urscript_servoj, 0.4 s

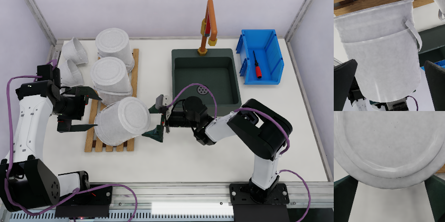R joints 46 107 39 62 -39 -4, 233 87 119, 8 99 -9, 100 -8 1, 87. L joints 9 72 62 -68 19 -76, 246 257 179, 26 -29 -92, 95 -9 30, 87. Camera -171 1 943, 48 1 -88, 0 -100 -1
servoj([0.8046, 1.8674, 0.6750, 1.0872, -0.6805, -0.0646]) # right
rq_move(1) # right
servoj([0.1523, 1.2503, 1.0900, -1.1841, 0.3300, -1.3210]) # left
rq_move(2) # left

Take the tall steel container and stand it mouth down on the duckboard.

servoj([0.9132, 1.8016, 1.0573, 0.3245, -0.5100, -0.1956]) # right
servoj([0.1658, 1.2594, 1.0790, -1.1771, 0.3422, -1.2932]) # left
rq_move(0) # left
